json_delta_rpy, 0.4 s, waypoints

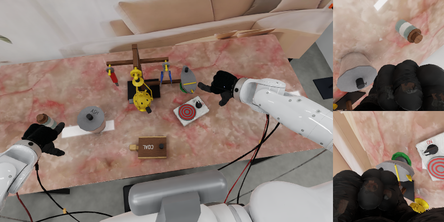R 459 -306 207, 17 -6 -98, -78 -62 -10, 88, tips -30 -92 205, -23 -207 202, 8 -122 130, 21 -121 123, 31 -118 111. L 358 377 169, -1 0 -100, 100 1 -1, 89, tips -47 89 190, -41 203 195, -1 122 125, 9 123 120, 18 125 100. Camera 78 -32 914, 40 -7 -91, -17 -99 0

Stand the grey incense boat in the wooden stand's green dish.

{"right": {"position": {"x": -65.2, "y": -48.1, "z": -20.7}, "rotation": {"roll": 2.6, "pitch": 6.1, "yaw": -23.6}, "grip": 0.93, "thumb": {"thumb_x": 0.5, "thumb_y": 0.0, "thumb_z": 0.1}, "index": {"index_x": 0.5, "index_y": 0.5, "index_z": 0.1}, "little": {"little_x": 0.1, "little_y": 0.0, "little_z": 0.2}}, "left": {"position": {"x": 0.0, "y": -0.1, "z": 0.0}, "thumb": {"thumb_x": 0.1, "thumb_y": -0.2, "thumb_z": 0.1}, "ring": {"ring_x": 0.1, "ring_y": 0.0, "ring_z": 0.1}, "little": {"little_x": 0.1, "little_y": 0.0, "little_z": 0.1}}}
